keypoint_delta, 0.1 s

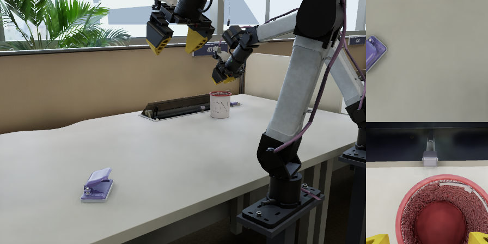R 152 228 1436, -41 74 53, 79 -1 62, 46. L -21 58 837, -35 87 34, 72 2 69, 94. Camera 380, 0 27 96, 100 0 0

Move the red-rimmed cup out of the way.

R481514508508516479496516480
